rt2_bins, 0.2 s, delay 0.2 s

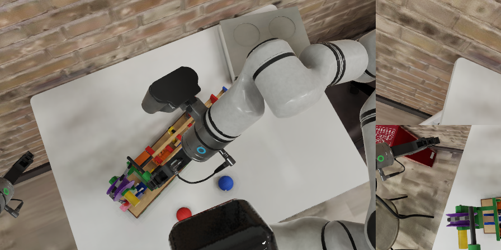R 213 48 331, -7 58 -81, 34 -75 -57, 13. L 399 315 175, 55 -15 -82, 26 -90 34, 20. Camera 116 27 990, 25 -11 -96, -39 -92 0

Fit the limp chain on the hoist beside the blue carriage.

0 130 125 108 128 128 129 255 128 128 128 128 128 128 174
